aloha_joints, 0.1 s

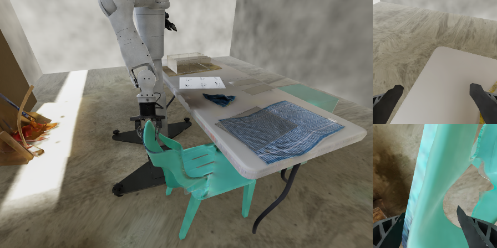R joints 3 46 -66 -83 -50 0 20, -174 -627 -18, -12 -38 -92, 99 -9 -9, 56. L joints 92 -82 -161 -123 41 59 -79, 284 578 296, 75 35 -56, 43 -90 1, 82. Camera -218 -1270 471, 27 79 -55, 95 -32 0
[1.600, -1.430, -2.818, -2.152, 0.709, 1.032, -1.384, 1.00, 0.058, 0.807, -1.143, -1.442, -0.876, 0.006, 0.355, 0.68]

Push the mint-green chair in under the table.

[1.600, -1.430, -2.818, -2.152, 0.709, 1.032, -1.384, 1.00, 0.059, 0.799, -1.132, -1.470, -0.869, 0.020, 0.389, 0.68]
